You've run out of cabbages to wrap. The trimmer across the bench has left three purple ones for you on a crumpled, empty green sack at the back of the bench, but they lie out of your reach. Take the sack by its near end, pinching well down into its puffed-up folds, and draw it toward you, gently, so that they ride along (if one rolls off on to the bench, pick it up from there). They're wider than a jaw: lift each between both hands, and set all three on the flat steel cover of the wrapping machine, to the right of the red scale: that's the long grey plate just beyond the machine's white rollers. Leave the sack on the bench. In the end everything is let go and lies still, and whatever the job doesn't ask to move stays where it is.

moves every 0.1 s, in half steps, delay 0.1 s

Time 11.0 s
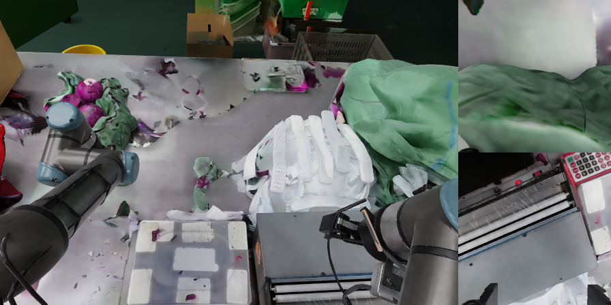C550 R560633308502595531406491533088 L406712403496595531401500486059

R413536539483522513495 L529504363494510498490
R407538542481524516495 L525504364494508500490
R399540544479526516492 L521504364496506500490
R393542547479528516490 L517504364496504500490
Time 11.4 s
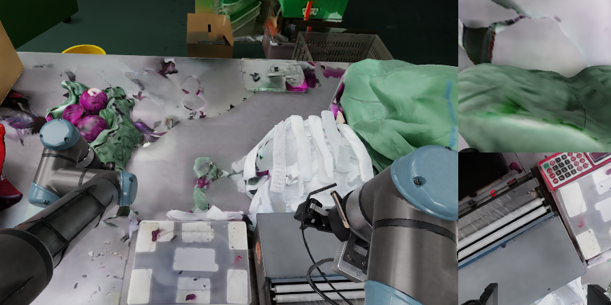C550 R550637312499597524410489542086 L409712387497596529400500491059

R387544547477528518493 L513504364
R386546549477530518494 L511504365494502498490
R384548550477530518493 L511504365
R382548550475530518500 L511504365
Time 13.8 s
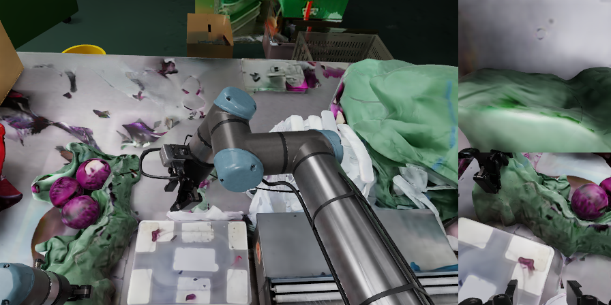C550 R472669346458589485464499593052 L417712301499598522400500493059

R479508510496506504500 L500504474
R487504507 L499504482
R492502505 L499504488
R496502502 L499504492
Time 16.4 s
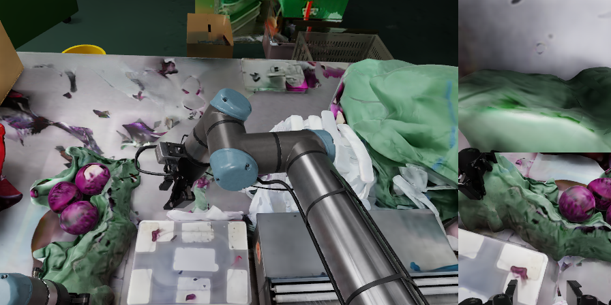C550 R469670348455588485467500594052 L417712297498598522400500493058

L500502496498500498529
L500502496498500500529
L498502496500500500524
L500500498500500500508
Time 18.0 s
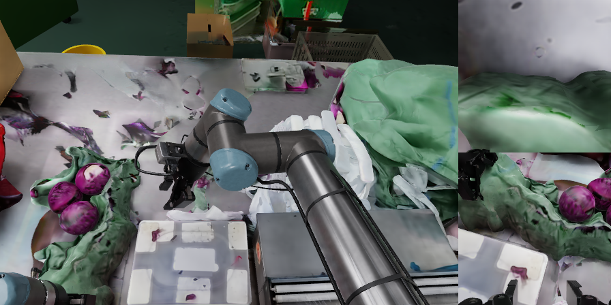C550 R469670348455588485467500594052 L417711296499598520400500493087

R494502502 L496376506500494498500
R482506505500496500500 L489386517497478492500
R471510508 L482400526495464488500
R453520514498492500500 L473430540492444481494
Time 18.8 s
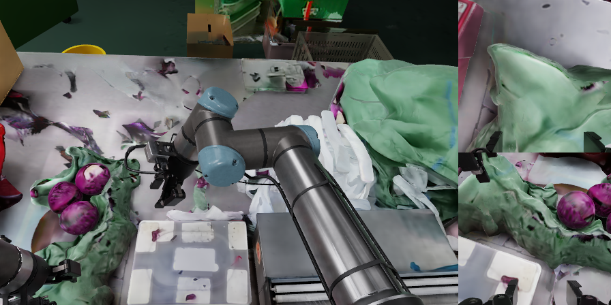C550 R462673350456588483463500593052 L413691303503599516408509462081

R419534521498488504500 L454494572485402467492
R417534521498486504500 L452494574485402467492
R417534521496486504500 L452494576485402467492
R417534521496486502500 L452494576485402467491
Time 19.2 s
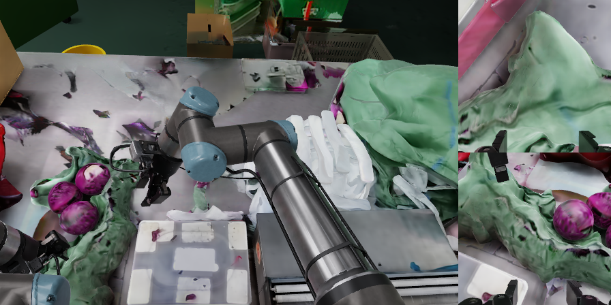C550 R452676352455587480459500591052 L408691311511599512432516428074

R417536521496486502500 L452494576485402467492
R419536521498488502500 L452496576485400467491
R419536521498488502500 L452496576483400467492
R419536519498488504500 L452496576483400465492
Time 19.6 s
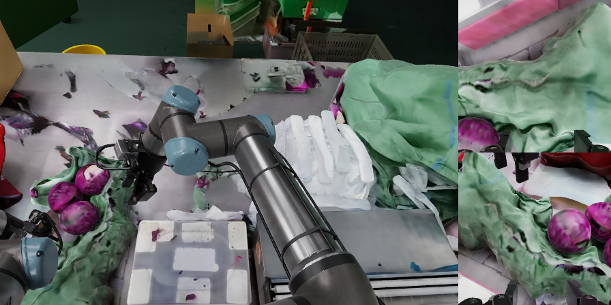C550 R442680355456586476454500589052 L402690320520597512469518407065

R417536519498488504500 L452494576485402465492
R417536519498486504500 L452494576485402465492
R417536521498486502500 L450494576485402467493
R421538520498488502500 L456500576485408469492
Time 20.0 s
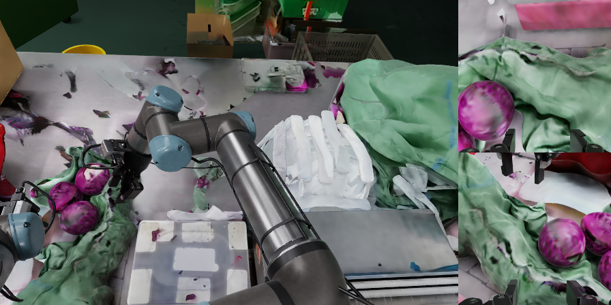C550 R433684358456586474449500586052 L397690328528595515512512401058

R423542520498488502500 L460506575486414471494
R434550521498492502500 L474520572490432477500
R441556521498494502500 L486532569493450483500
R457552518 L495534559495468488500
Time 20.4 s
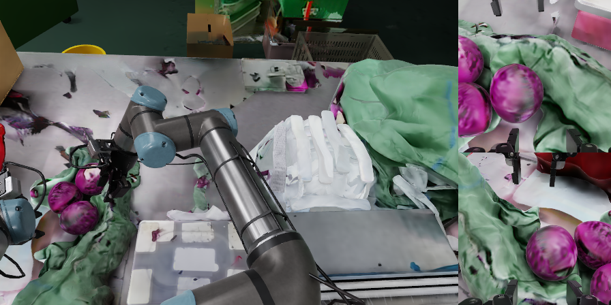C550 R424689360456585471445500584052 L392691337533592520547503412051

R469546515 L502534548498482494500
R481532510 L503524532500490498500
R488520505 L504514522
R492512503 L501508514
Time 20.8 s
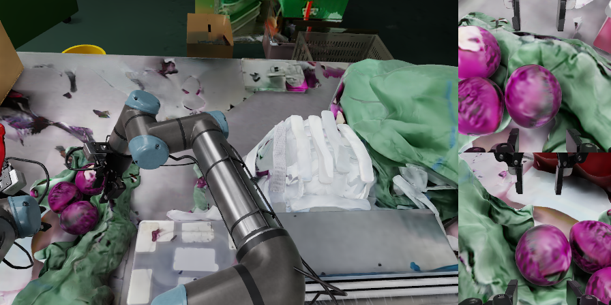C550 R420694362456585470444500583052 L392695343534591522556500417051

R496508500 L501504508
R498506500 L500502504
R498504500
R498504500
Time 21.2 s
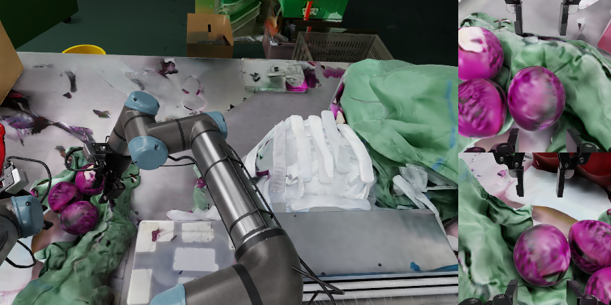C550 R419695362456585470444500583052 L392695344533591523556500417051

hold
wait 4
R500508500 L498510500
R498518500 L496518500
R496544502 L494542502
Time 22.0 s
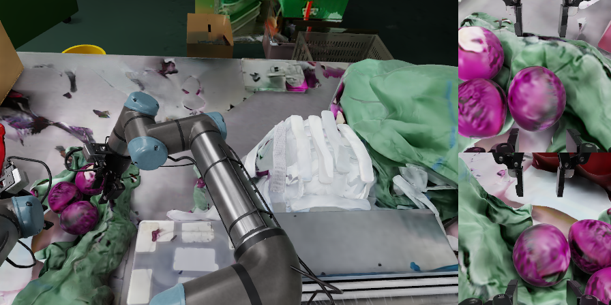C550 R419695362456585470444500583052 L392695344533591523556500417051

R494570502 L490564505
R492588501 L493582507
R492600501 L495594506
R494594498 L498590506
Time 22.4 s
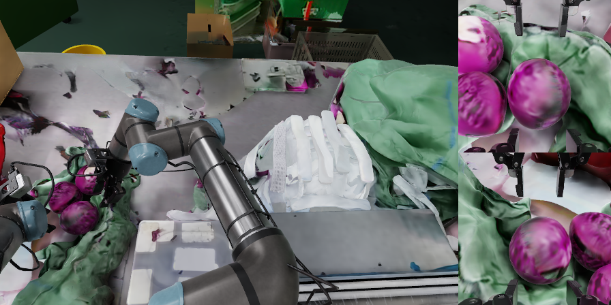C550 R418702363456585470444500583052 L391702344533591523556500417051

R494588496 L500584504
R494574495 L504570504
R494562495 L506560504
R489546491 L511544507
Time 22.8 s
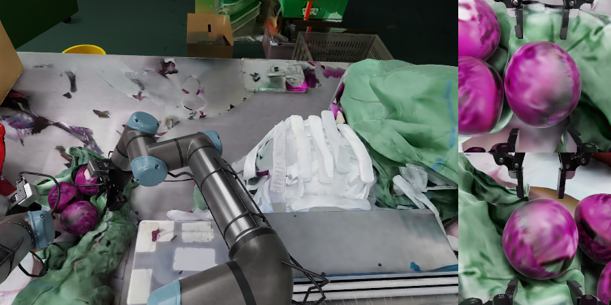C550 R417713363456585470444500583052 L391713345533591523556500417051

R487534489 L515532511
R483522485 L519520512
R478518482 L521512516
R478508480 L521502514
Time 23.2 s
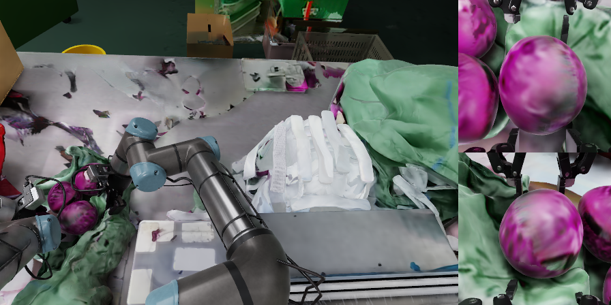C550 R416716362456585471444499583053 L393717346533591523556500417051

R478502482 L521494514
R483486483 L517480511
R487472485 L515464511
R487444485 L515436511
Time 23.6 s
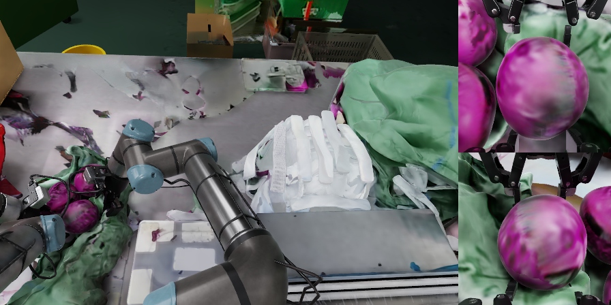C550 R414717361456585471445500583053 L395717347533592522557500418051

R489418485 L515410513
R499390482 L525386508
R508370477 L536366503
R526362474 L552358498
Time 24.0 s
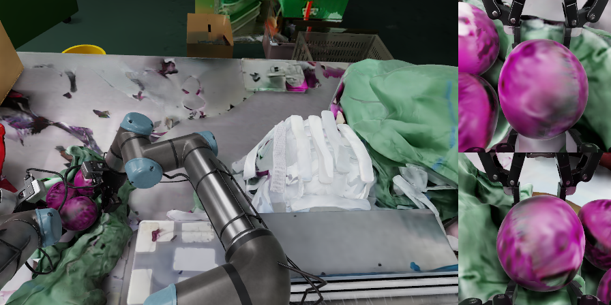C550 R415709361456585471445500583053 L395709346533592522557500418051

R542358473 L568354494
R500500500 L500500500500500500500
R500500500 L500500500
R490524505 L484528501
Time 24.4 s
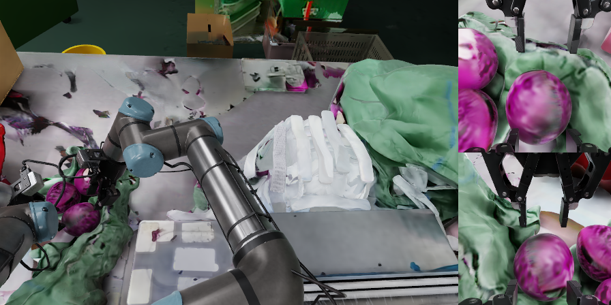C550 R417696358456585470444500583052 L397701346533592522557500418051

R492516501 L484528499
R494504498 L490518499
L494508500
L496504500
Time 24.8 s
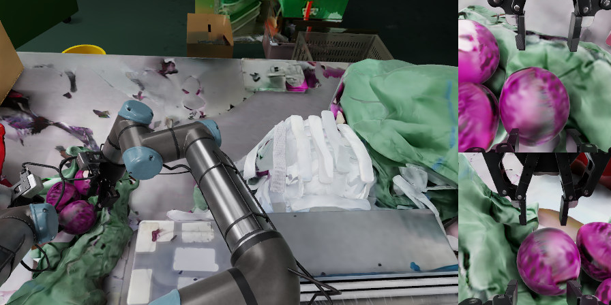C550 R416699358456585470444500583052 L396704346533592522557500418051

hold
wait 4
R502508504500502500500 L494500500500504500500
R505514508500504500500 L488500501502506500500
R507536515500508500500 L476506500502510498500
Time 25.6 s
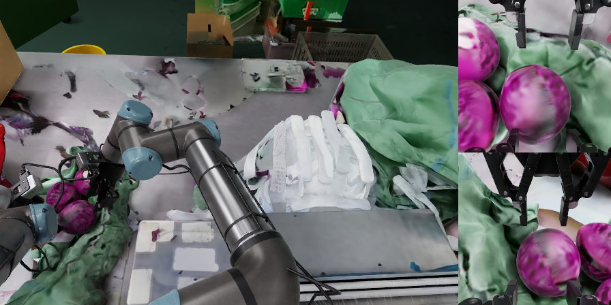C550 R415699358456585470444500583052 L395704346533592522557500418051

R512554523500512500500 L466510501502514498500
R510570523500512500500 L468528501502514498500
R508582519500512500500 L472544502502512498500
R505580512500508498500 L484554503500508498500
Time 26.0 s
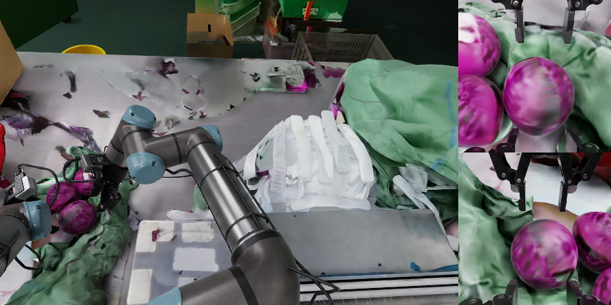C550 R416704361455585472447500585052 L392706346534592521552500415051

R500576506 L492558505
R498566500 L500554506
R496558496 L504550506
R491546493 L510542505
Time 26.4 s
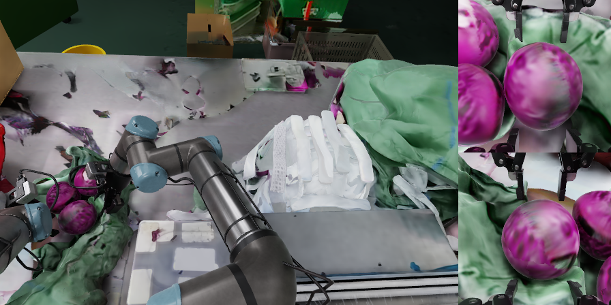C550 R416713362454585474450500586052 L390712346535591520550500414051

R487536491 L517532507
R485524489 L521522510
R481518486 L523512510
R483512485 L521508510
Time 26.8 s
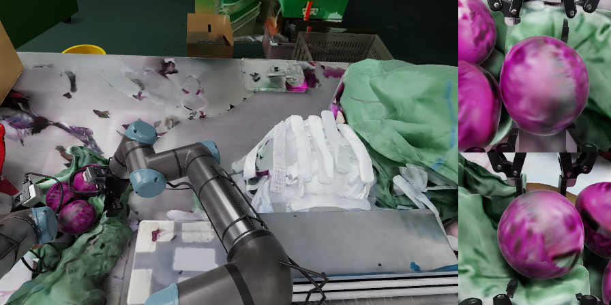C550 R415717361454585474450499587052 L391717347535591520550500413051

R485510485 L519504509
R489508489 L514502505
R493508491 L508502503
R495508492 L506500502
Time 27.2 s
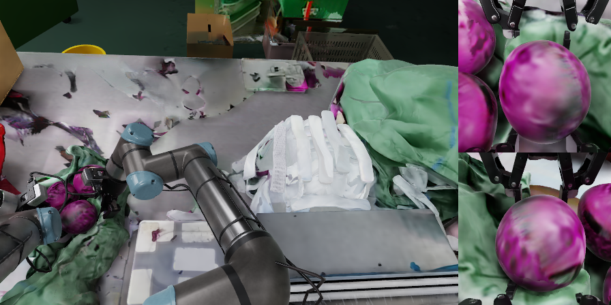C550 R413717360454585474450499587053 L393717348535591520550500413051

R495508492 L506500502
R495506492 L506500502
R495506492 L506500502
R495506492 L506500502
R495506492 L506500502
R495506492 L506500502
R495506492 L506500502
R495506492 L506500502
R495506492 L506500502
R495506492 L506500502
R495506492 L506498502
R495504492 L506498502
R495500492 L506492504
R494496495 L508488505
R494486495 L508478505
R494476495 L509468507
R494458495 L509452507
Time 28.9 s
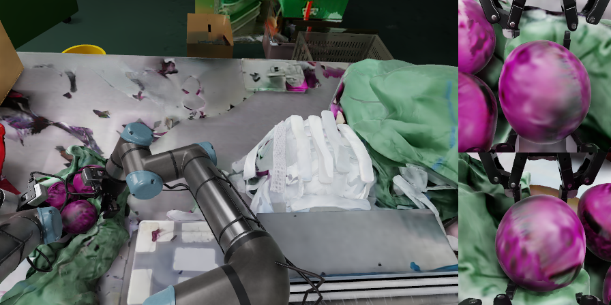C550 R413717360455585474450500587053 L393717348535592520550499414051

R492442495 L509438507
R491420493 L509420507
R493406493 L509406507
R497392490 L512392505
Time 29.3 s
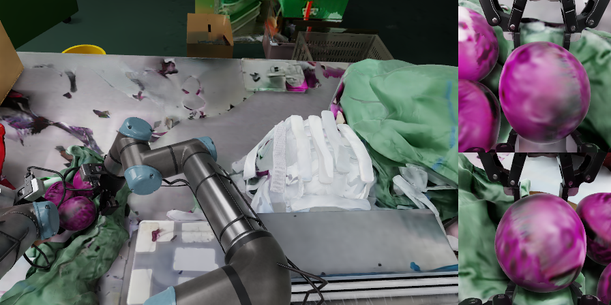C550 R413711361455585474450500587053 L393711348535592520550499414052

R501384490 L516384503
R505380488 L522380500
R511380485 L528378498
R511398485 L526396498
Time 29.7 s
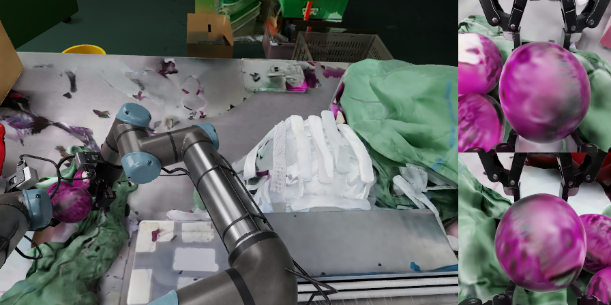C550 R414699360455585474450500587053 L394698348535592520550499414052

R509414485 L524414498
R503442488 L520440500
R499462490 L516460503
R497476492 L512476505
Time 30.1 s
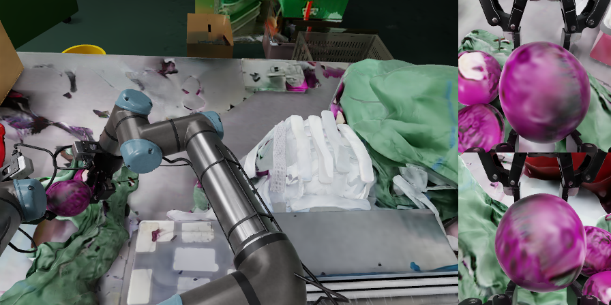C550 R416689359455585474450500587053 L396688347535592520550499414052

R495484492 L510484505
R493490493 L510488505
R493492493 L508490505
R493492493 L508492505
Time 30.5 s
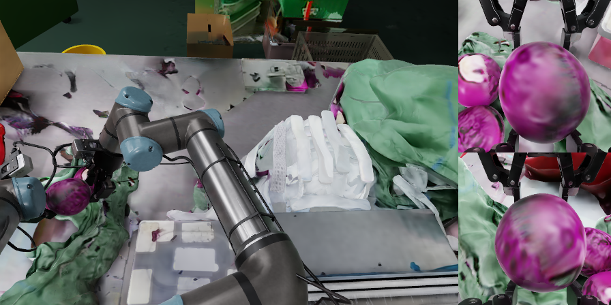C550 R416687359455585474450500587053 L396687347535592520550499414052

R493492493 L508492505
R493492493 L508492505
R493492493 L508492505
R493492493 L508492505
R493492493 L508492505
R493492493 L508492505
R493492493 L508492505
R493492493 L508492505
R503488490 L518488505
R513484489498502502500 L528484502502504500500
R541474481498504502500 L556472497502506500500
R566464475498508502500 L580462494502510498500
R602450466498512502500 L615448489502514498500
R629438459500516502500 L641438485502518498500
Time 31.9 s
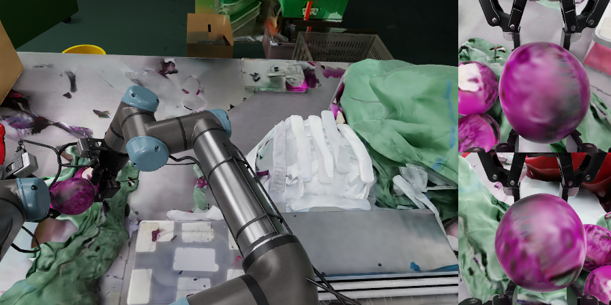C550 R421685358454585475452500588053 L401684347535592519549500413052

R651432456500518502500 L665432481502520498500
R665430451500520502500 L679430477502522498500
R675434450500520502500 L689434475502522498500
R680440447500520502500 L695440474500522498500
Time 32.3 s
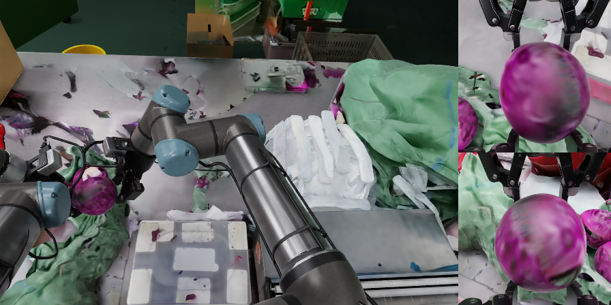C550 R439678354452585478459500591053 L418677344537591517542500409052

R684450447498520502500 L698448472500522498500
R686456447498520502500 L702456472500522498500
R688462447500522502500 L704460471500522500500
R688466447500522502500 L706464471500524500500
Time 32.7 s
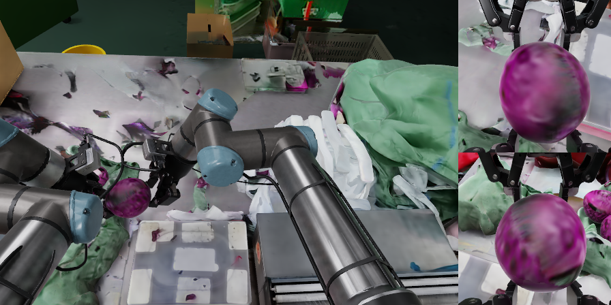C550 R462671349450585483467500594053 L440671341538591513533500406052

R688468447500522502500 L706466469500524500500
R688470447500522500500 L708468469500524498500
R690470448500522500500 L708468471502524498500
R691470450500522500500 L710468473502522498500
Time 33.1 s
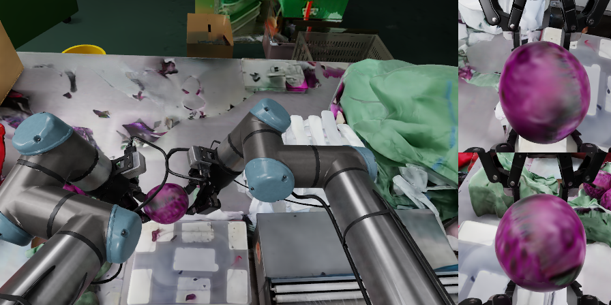C550 R486668344449585487476500597053 L463668338539592509524500403052

R691474456500522502500 L711470477502522498500
R693480460500522502500 L713474481502522498500
R694486468500522502500 L716480488500524498500
R695492474500522502500 L716486494500524498500
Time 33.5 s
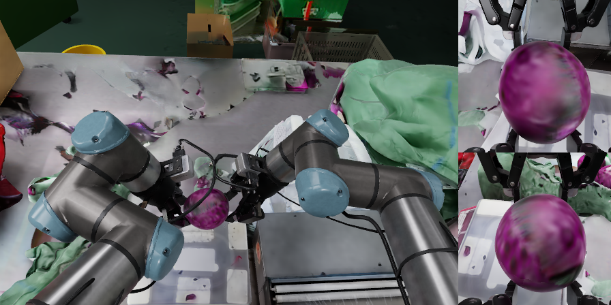C550 R510665339448585493485500599053 L487665335539592506515500401052

R695496480500522502500 L719490498500524498500
R695498482500520502500 L719492502500524498500
R695498484498520502500 L719494502502524496500
R696500486498520502500 L721494504502524496500
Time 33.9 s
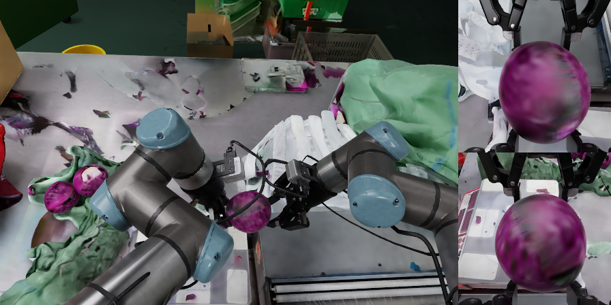C550 R534664337447585498495500600053 L511664335540592502506500400052

R696500486498522502500 L721496504502524496500
R696500488500522500500 L721494504500524498500
R698500488500522500500 L721496504500522498500
R696502488500522500500 L721496502500522498500
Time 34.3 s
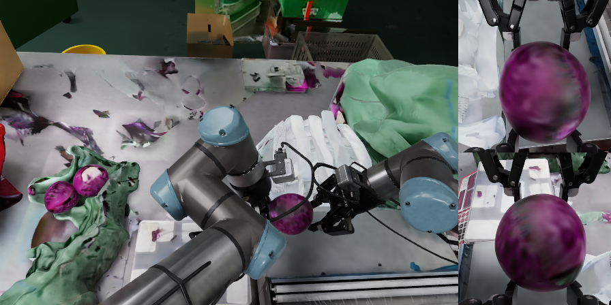C550 R558664336447585502504500600053 L535664336540592498496500400052

R696502488500522502500 L723496502500522498500
R698502488500522502500 L723498502500524498500
R696502488498522502500 L723498502500524498500
R696502488498522502500 L723498502500524498500
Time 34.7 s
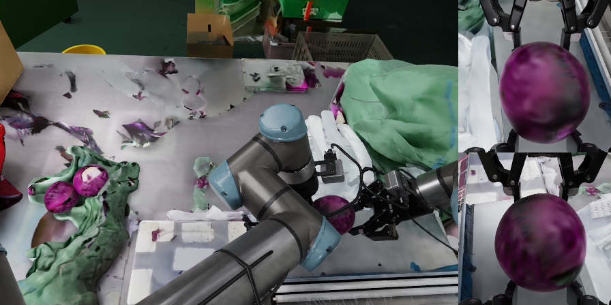C550 R583664335448585508513499599053 L560664338540592495487500401052

R696502488498522502500 L723498500500524498500
R694502488498522502500 L721498500500524498500
R686508489500520502500 L713504499500522498500
R678516490500518502500 L705510499500520498500
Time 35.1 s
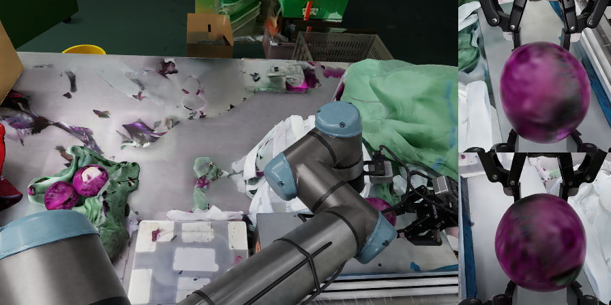C550 R607665334449585512523500597053 L585665339539592491478500402052

R654528492500514502500 L678524498500516498500
R634540493498512502500 L656536497500514498500
R600550496498508502500 L622546496500510498500
R572556496 L592552497500506498500
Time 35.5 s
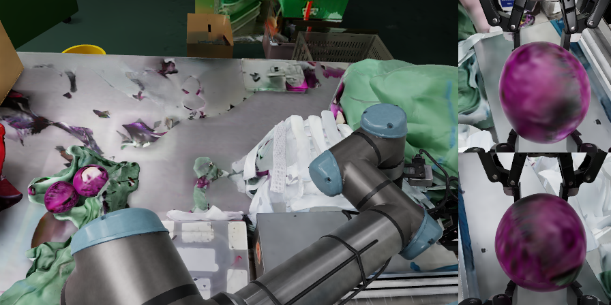C550 R628667333450585516530499596053 L605668340538592488471500404052

R544552498 L564548495
R524546498 L542542495
R510534499 L528530494
R502526498 L520520494
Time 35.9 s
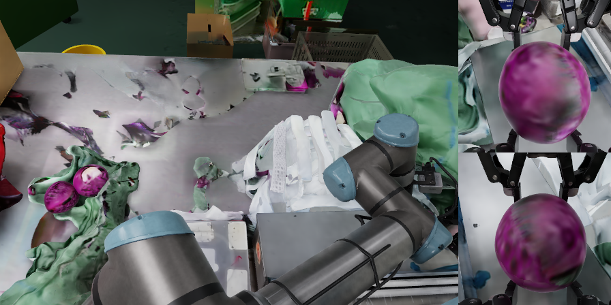C550 R635673333450585517531500595053 L613674340538592488470500405052

R496518498 L513512493
R494512496 L511506493
R492508497 L509502493
R492504497 L509500493
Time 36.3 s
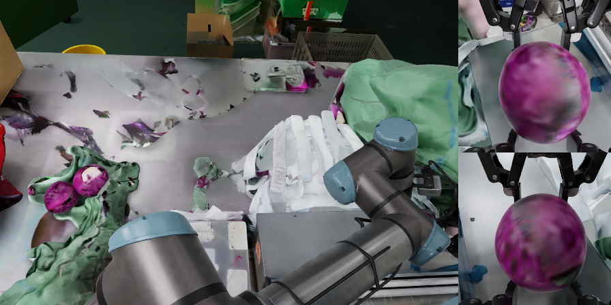C550 R636676333450585517531500595053 L614676340538592488469500405052

R492504499 L509498493
R492502499 L509496493
R492502499 L509496493
R492502499 L509496493
R492502499 L509496493
R492502499 L509496493
R492502499 L509496493
R492500499 L509496493
R492500499 L509496493
R492502497 L507496493
R494502496 L508498495
R498506496 L504500496
R500508494 L500502496
R507508493 L492502499
R515506491 L484502501
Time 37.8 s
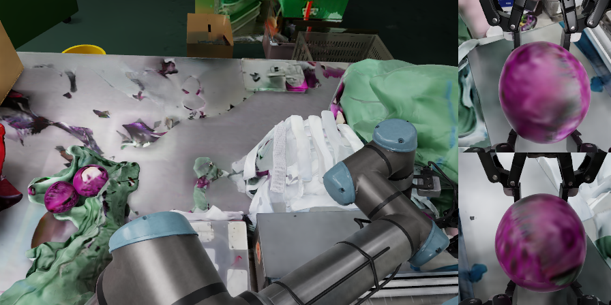C550 R636676333450585517531500595053 L614677340538592488469500405052

R525490488 L474484506
R533472487 L467468509
R531436487 L469430509
R527406488 L472400506
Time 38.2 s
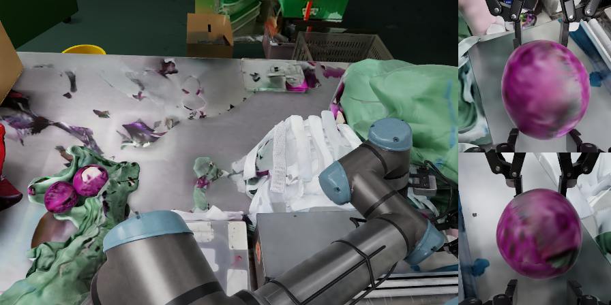C550 R639676332449585516531500595052 L612676341539591488469500405051

R509384491 L466378505
R493372493 L460362505
R443388495 L422382504500502500500
R399410496502504500500 L388406505500504500500
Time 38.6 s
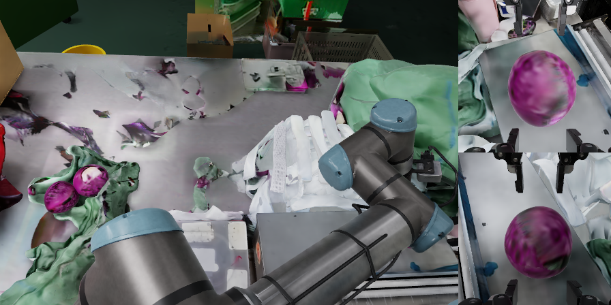C550 R640663331449585516531501595052 L608664342538591487469500405051

R347442498 L344438507500506502500
R309468499502506502500 L310468507500508502500
R283488502500508504500 L288486507500508502500
R269498501500508504500 L276494508500508502500
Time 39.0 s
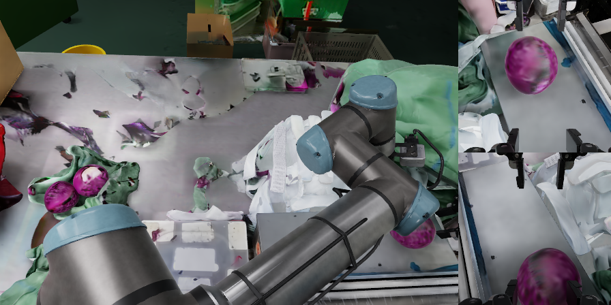C550 R625655331449585517533500595052 L591655343538592487467500406051

R263504501500508504500 L270500507502508502500
R259506499500508504500 L268502507502508502500
R259506499502508502500 L266504507502508502500
R257508500502508502500 L266504507500508502500
